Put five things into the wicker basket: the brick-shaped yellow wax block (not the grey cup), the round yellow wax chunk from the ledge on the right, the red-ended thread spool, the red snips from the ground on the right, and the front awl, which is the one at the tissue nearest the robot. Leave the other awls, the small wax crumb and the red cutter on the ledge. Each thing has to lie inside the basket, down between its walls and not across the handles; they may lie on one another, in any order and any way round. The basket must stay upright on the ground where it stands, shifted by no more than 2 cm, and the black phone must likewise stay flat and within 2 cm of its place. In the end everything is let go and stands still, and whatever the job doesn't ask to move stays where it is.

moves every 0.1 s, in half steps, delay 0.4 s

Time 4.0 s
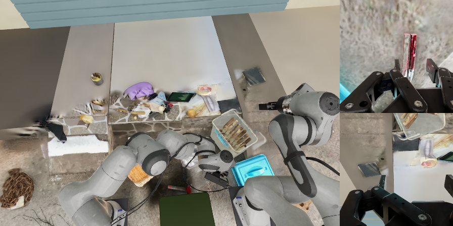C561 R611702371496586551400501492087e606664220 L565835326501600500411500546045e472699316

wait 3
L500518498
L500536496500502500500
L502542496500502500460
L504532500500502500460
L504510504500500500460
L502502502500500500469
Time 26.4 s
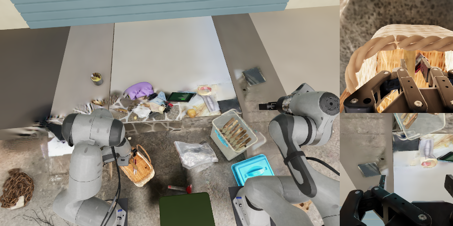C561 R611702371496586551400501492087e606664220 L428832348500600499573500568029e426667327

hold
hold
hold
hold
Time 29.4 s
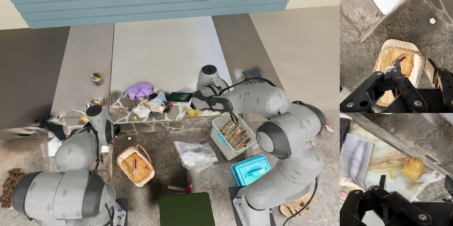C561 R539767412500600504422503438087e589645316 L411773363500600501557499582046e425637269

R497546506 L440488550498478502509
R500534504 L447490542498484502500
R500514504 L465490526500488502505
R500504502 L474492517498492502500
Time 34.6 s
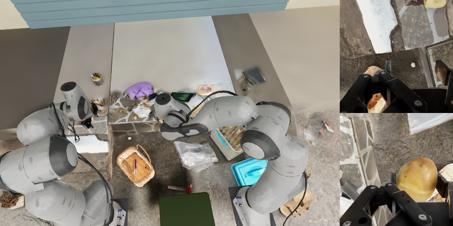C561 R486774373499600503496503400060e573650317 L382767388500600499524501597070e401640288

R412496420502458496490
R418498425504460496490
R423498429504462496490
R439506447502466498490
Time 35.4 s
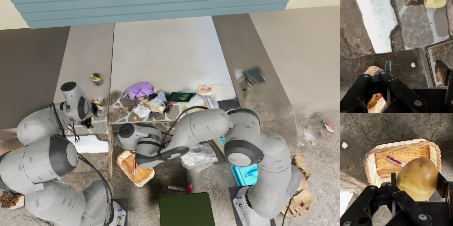C561 R449774338499600506557505418060e556659315 L382767388500600499524501597070e401640288

R480560484
R483574488
R492568499
R499542508
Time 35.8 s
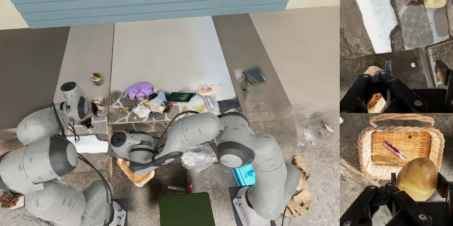C561 R442779331499600505569505428060e550665316 L382767388500600499524501597070e401640288

R498528504
R498510500
hold
R500496504
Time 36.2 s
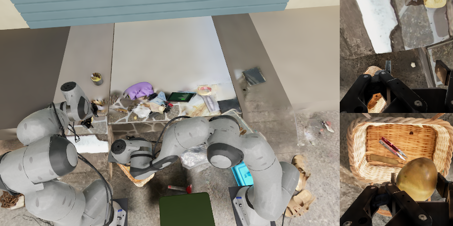C561 R440794329499600505570505428060e545672317 L382767388500600499524501597070e401640288

R500496504
R500496502
hold
hold
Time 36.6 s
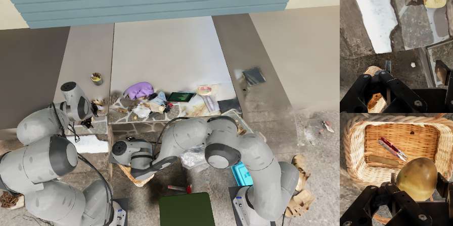C561 R439796329499600506569505428060e543674318 L382767388500600499524501597070e401640288

hold
hold
hold
hold
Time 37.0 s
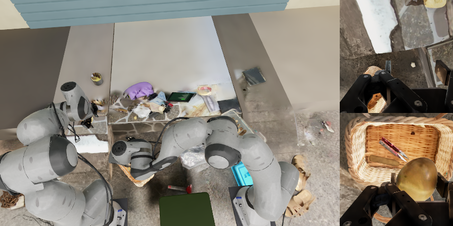C561 R439796329499600506569505428060e543674317 L382767388500600499524501597070e401640288

R502524500
R502548500
R498586500
R494604499
R494606501
R494596501
R494572503
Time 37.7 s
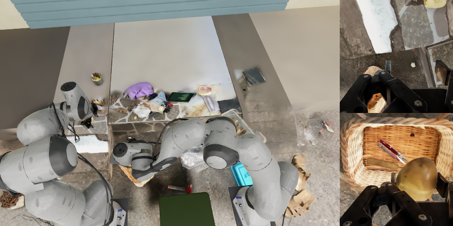C561 R440803329500600507569505428060e542677318 L382767388500600499524501597070e401640288

R494556501
R496540502
R496534500
R496518500500500500514
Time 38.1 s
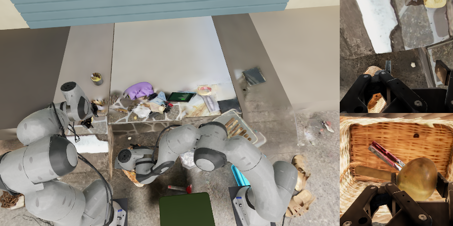C561 R440823329499600506569505428060e536690319 L382767388500600499524501597070e401640288

R496506500500500500513
R498500502500500500513
R500502500500500500507
hold
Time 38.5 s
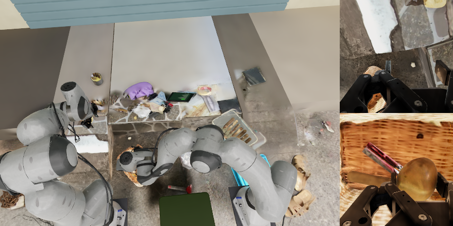C561 R440832329499600507569505428060e533696319 L382767388500600499524501597070e401640288

hold
hold
hold
hold
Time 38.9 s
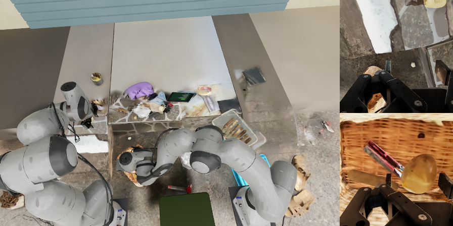C561 R440832329499600507570505428073e533696319 L382767388500600499524501597070e401640288

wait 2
R500478502
R500456502
R502414500
R507388495
R509376495
R513378495
R525404491
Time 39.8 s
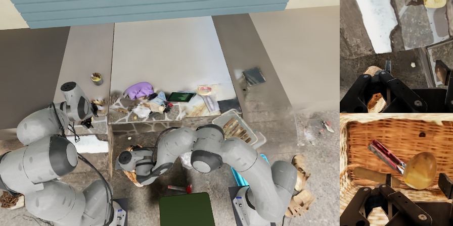C561 R439826330499600507569506428073e535692319 L382767388500600499524501597070e401640288

R536422486
R553450478494512499500
R559460476490524499500
R590478468488532497493
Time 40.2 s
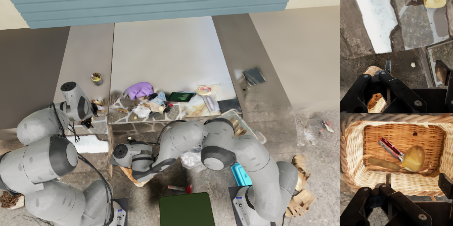C561 R439801330499600507569506428073e542676317 L382767388500600499524501597070e401640288

R611486456489536495493
R628494448489536495491
R628494450489536495500
R628498452489538495494
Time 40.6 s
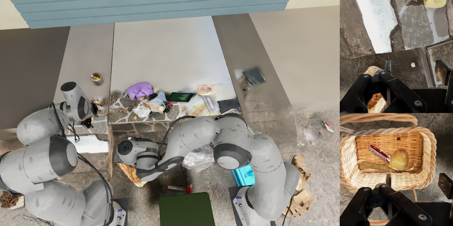C561 R450791326501600503560502420072e551664315 L382767388500600499524501597070e401640288

R626498451489538493500
R618496455491534493493
R609496458491532493500
R586510467493528493494
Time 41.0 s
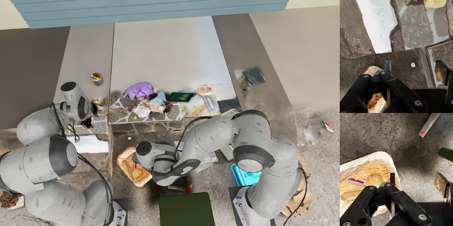C561 R476789316505600494535492407062e563651309 L382767388500600499524501597070e401640288

R567524473493526493500
R536550484493526493495
R519570492493526491500
R504578496495520491500
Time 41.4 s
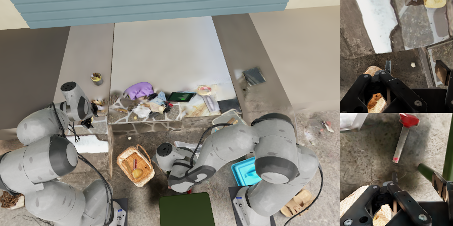C561 R499790307508599485509485402055e574643301 L382767388500600499524501597070e401640288

R498570500497516494500
R498568502500510498500
R500578500
R500584500
